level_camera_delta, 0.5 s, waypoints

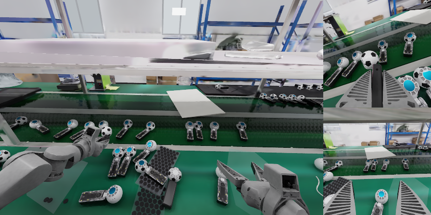R 289 427 326, 2 38 93, 100 2 -3, 119. L -311 519 545, 1 54 84, 94 28 -19, 29. Base. Camera 632, 1 49 87, 100 -2 0

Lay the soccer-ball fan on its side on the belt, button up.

R500500500 L485512555509521536471 B500500499
